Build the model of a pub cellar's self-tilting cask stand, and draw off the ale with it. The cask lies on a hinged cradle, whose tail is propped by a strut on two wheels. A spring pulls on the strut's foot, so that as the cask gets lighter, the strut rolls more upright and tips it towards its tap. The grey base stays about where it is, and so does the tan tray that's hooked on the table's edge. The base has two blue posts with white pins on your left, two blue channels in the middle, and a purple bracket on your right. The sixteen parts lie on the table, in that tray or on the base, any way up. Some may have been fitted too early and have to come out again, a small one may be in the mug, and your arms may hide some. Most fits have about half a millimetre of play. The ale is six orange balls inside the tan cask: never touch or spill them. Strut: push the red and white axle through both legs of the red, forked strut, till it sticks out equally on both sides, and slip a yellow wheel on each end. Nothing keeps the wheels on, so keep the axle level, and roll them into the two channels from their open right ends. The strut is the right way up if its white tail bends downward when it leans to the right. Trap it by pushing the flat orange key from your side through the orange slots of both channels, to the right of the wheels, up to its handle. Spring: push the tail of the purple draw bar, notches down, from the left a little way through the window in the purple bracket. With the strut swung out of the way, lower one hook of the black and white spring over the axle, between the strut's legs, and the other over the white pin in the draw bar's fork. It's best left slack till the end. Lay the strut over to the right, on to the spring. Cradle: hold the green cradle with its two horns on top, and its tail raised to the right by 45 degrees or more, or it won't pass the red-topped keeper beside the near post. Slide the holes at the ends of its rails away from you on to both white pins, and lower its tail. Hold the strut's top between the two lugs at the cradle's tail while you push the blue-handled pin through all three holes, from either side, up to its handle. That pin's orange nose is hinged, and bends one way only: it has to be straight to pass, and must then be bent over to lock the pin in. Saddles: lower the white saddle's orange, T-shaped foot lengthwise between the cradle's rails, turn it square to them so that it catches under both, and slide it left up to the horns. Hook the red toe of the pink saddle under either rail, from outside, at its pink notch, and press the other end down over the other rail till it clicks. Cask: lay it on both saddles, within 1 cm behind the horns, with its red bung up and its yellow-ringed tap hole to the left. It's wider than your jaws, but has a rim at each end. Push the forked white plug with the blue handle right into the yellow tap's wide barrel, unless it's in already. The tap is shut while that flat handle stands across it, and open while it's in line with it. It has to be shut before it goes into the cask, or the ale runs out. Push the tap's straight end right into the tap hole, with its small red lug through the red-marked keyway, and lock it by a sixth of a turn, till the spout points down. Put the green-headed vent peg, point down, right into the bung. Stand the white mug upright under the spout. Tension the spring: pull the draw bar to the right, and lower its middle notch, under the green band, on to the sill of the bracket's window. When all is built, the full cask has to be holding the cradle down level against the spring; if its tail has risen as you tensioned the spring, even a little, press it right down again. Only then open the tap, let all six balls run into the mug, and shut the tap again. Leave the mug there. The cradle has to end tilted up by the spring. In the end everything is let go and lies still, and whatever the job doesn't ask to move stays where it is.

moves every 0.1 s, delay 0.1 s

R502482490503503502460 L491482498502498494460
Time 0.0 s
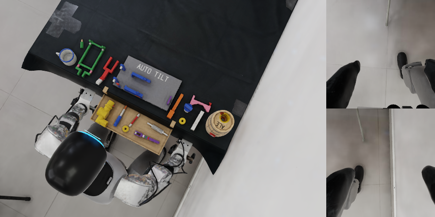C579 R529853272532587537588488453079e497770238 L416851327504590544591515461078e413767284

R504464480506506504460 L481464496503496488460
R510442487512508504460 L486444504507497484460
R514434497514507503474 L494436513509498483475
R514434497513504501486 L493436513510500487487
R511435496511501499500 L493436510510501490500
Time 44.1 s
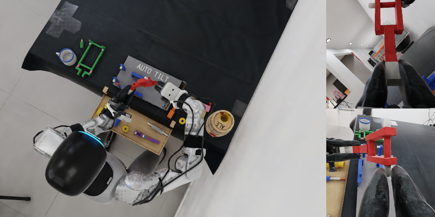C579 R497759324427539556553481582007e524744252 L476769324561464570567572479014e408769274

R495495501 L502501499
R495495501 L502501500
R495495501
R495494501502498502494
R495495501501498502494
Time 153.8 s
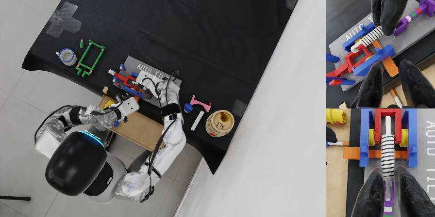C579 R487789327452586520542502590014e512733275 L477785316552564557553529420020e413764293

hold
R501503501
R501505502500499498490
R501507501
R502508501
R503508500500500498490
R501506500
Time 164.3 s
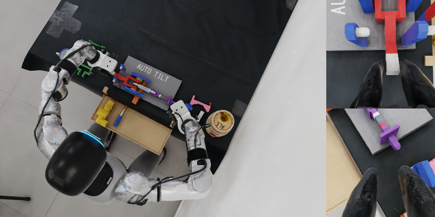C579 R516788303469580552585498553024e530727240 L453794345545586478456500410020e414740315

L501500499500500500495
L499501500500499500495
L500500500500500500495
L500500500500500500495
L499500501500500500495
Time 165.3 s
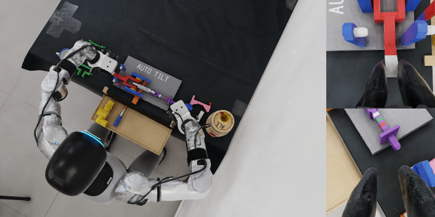C579 R516788303469580552585498553024e530727240 L453794345545587478456500410014e414739315

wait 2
L505484497
L509469495
L517458491
L524457488
L529461485
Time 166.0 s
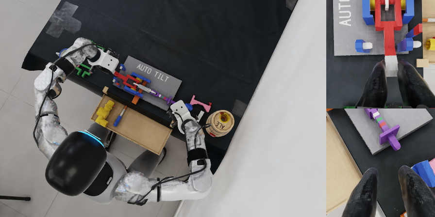C579 R516788303469580552585498553024e530727240 L457783343543587478455500411014e411734316

L531465484
L534473482
L535478481
L527487485
L528492485
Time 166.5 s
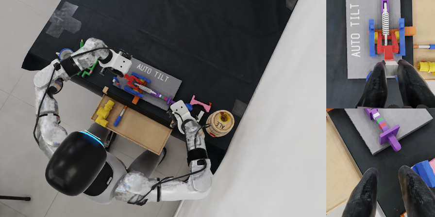C579 R516788303469580552585498553024e530727240 L470772336544587478455500411014e414730318

L531495484
L528496485
L526501486
L530505484
L527505486
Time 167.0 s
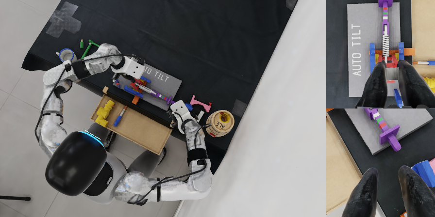C579 R516788303469580552585498553024e530727240 L483771330544587477455499411014e422730318

L524510488
L526515488
L522514490
L520518492
L520523491
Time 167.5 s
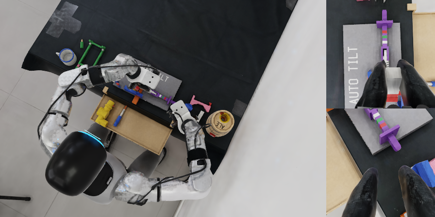C579 R516788303469580552585498553024e530727240 L493776325544587477455499411014e432734317

L517521493
L512523495
L509525497
L509526497
L506519498
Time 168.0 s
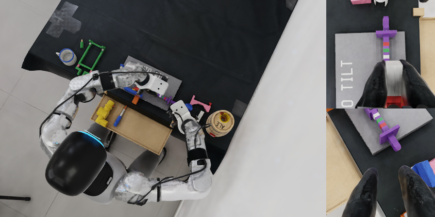C579 R516788303469580552585498553024e530727240 L500786321545586476455499411014e438738313

L504516499
L503515499
L502514499
L501510499
L500508500
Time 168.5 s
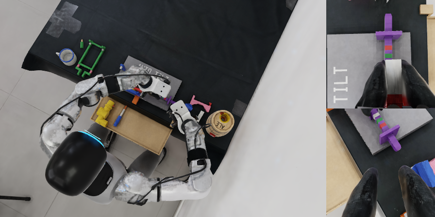C579 R516788303469580552585498553024e530727240 L501791321545586477456499410014e441740311

L500508499
L501509499
L500509499
L501509499
L500508499
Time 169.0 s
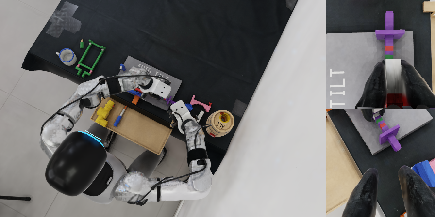C579 R516788303469580552585498553024e530727240 L502794321545586477456499410014e443741310

L500507499
L500504500
L500503500
L499503499
L499502499
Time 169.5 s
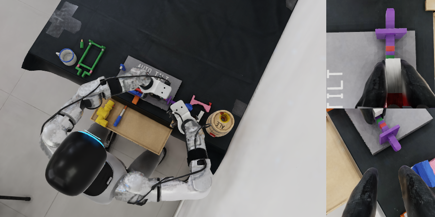C579 R516788303469580552585498553024e530727240 L502795321545586477456499410014e443742310

L499502499
hold
hold
hold
hold
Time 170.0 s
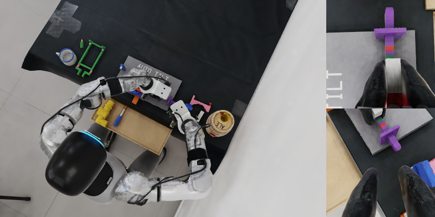C579 R516788303469580552585498553024e530727240 L502796320545587477456499410014e443742310

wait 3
L500500500500500500514
L500500500500500500513
L501499500500500500508
hold
hold
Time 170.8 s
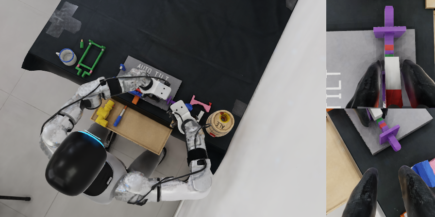C579 R516788303469580552585498553024e530727240 L502796320544587477456499410026e442742310

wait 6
L496487502
L491474505
L493469505501498497500
L500472501501497495500
L508472504502493490500
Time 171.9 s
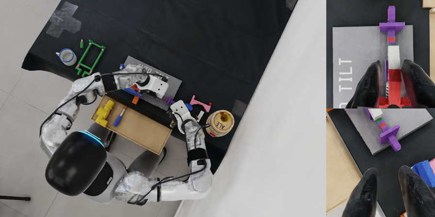C579 R516788303469580552585498553024e530727240 L499787323546587480457502410026e438739313

L511471511503490488500
L513467517504487485500
L513466519504487485500
L511465523504486485500
L509465524504486485500
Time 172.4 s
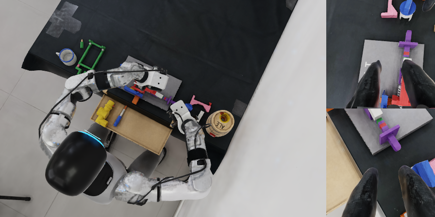C579 R516788303469580552585498553024e530727240 L505774329563577495474516405026e434738315

L506464526504485485500
L504464527504484486500
L501464528503484486500
L499464529503484486500
L495464530503484486500
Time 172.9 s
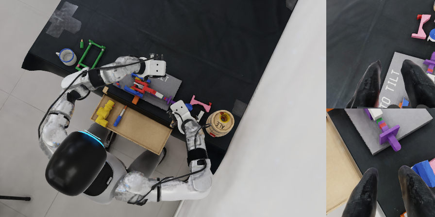C579 R516788303469580552585498553024e530727240 L507760341576563516500525403026e432737316

L493465529503484486500
L489466530502483486500
L488465530502483487500
L485466531502483487500
L483467530502483487500e499504499
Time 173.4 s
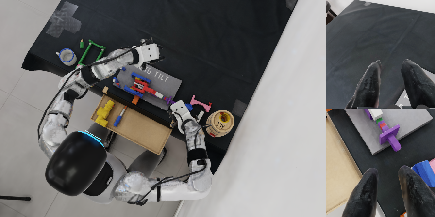C579 R516788303469580552585498553024e530727240 L503747353580548537527526407026e430737316

L480468530502483487500e498505499
L477470531502482488500
L473472531502481489500
L472473530501482489500
L470476528500482489500
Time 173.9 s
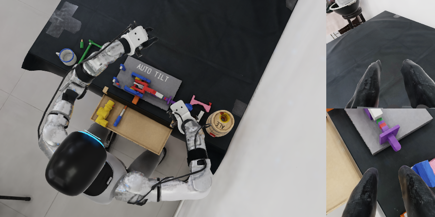C579 R516788303469580552585498553024e530727240 L494734365575533557554520418026e429738316

L469478527500482489500
L467481525499482489500
L466483524499482489500
L464485523498482490500
L464486522498482490500
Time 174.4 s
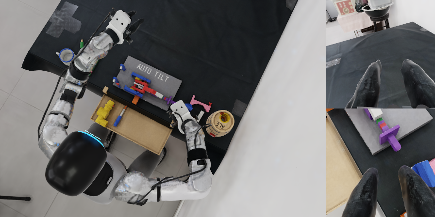C579 R516788303469580552585498553024e530727240 L481726376561523576576509436026e429739316

L476492514499488494500
L478494511499490494500
L477496510498490495500
L475497510498489495500
L484499506499493497500
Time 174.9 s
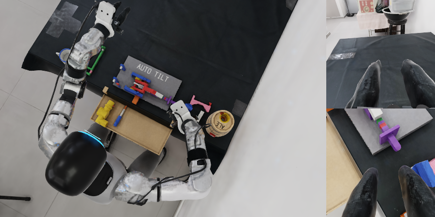C579 R516788303469580552585498553024e530727240 L470723382549521585587499451026e429739316

L487498505499495498500
L488499505499495498500
L487500505499494498500
L488498504500495498500
L491499503500496499500
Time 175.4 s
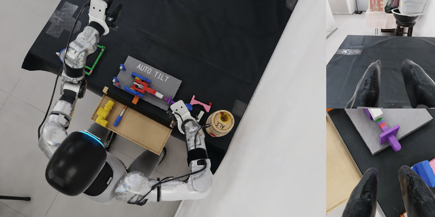C579 R516788303469580552585498553024e530727240 L465723384543521588590493457026e429739316

L493499502500497500500
L493499502500497500500
L494500502500498500500
L494499502500497499500
L495499502
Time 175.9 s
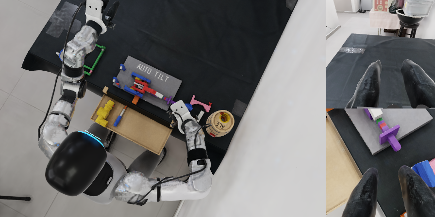C579 R516788303469580552585498553024e530727240 L462723385540521589592491461026e429739316

L496499501
L499498500
L499498500
L499498500
L499498500
L500498499
hold
L486501504499494498500
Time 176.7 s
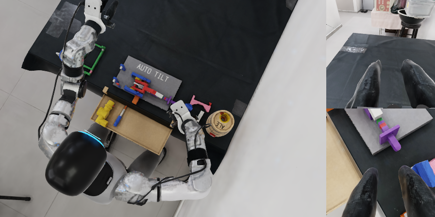C579 R516788303469580552585498553024e530727240 L462723385539521590592491462026e429740316

L472504508496488495500
L462506511493484492500
L460509511492483491500
L461512509491483491500
L462515506491484491500
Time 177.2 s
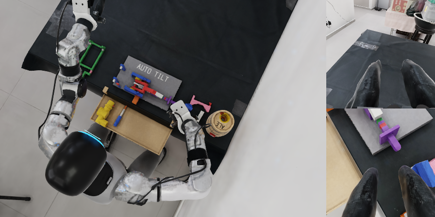C579 R516788303469580552585498553024e530727240 L447724389521525595596479484026e429740315

L464517504491484492500
L464518503490484492500
L466521501489484492500
L467523500489485492500
L471526498488486492500
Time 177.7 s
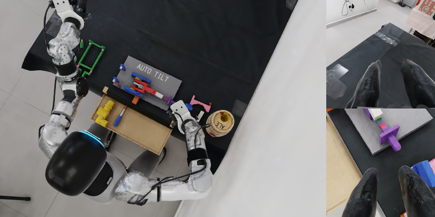C579 R516788303469580552585498553024e530727240 L431732391502536593593466512026e430740315

L472527496488486493500
L475529494487487493500
L476530492487487493500
L479530491486488493500
L481531489486489493500
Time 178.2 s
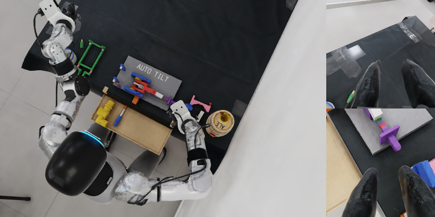C579 R516788303469580552585498553024e530727240 L418743388488553584583459538026e431740315

L483533488485489493500
L486533486485490493500
L490533485485491493500
L491534484485491493500
L495534482484492493500
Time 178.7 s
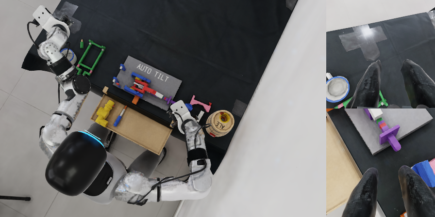C579 R516788303469580552585498553024e530727240 L411757382482572567569461561026e432740315

L497533481484492493500
L500532480483493493500
L501532480483494493500
L504531479483495493500
L506530478483495494500
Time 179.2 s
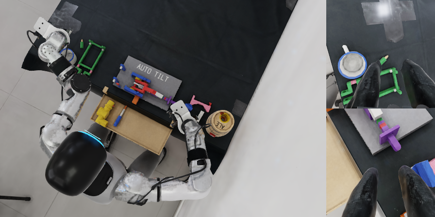C579 R516788303469580552585498553024e530727240 L410772372486588545555470577026e433739315

L509529478483496493500
L512528477482497493500
L515527477482498492500
L515525477482498493500
L510515486489500496500
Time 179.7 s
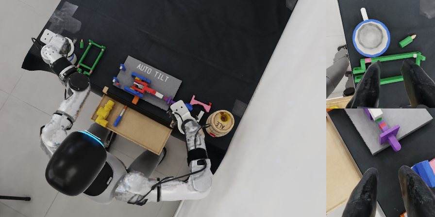C579 R516788303469580552585498553024e530727240 L414784362496598519546485587026e434738315

L510512488490501496500
L511510489491501496500
L512511488490501496500
L508507492493501498500
L508506495494502499500
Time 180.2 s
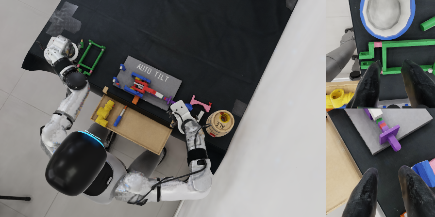C579 R516788303469580552585498553024e530727240 L419790356504600505544494590026e433738315

L508505497495502499500e498492503
L508505497495502499500e498492503
L506505497496502499500
L505505497496502499500
L505503499497502499500
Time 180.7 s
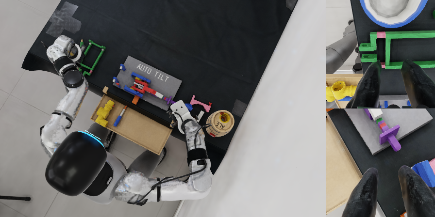C579 R516788303469580552585498553024e530727240 L422792355508600498543498590026e432736316

L504503499497502500500
L504504498497503500500
L503504498497502500500
L501503499
Le500496501
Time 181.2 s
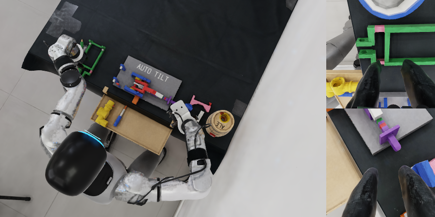C579 R516788303469580552585498553024e530727240 L424793354511599494543500590026e431736316

L499501500500502502500e501496501
L499500500500503502500
L500500501501503502500
L501499501501503501500
hold
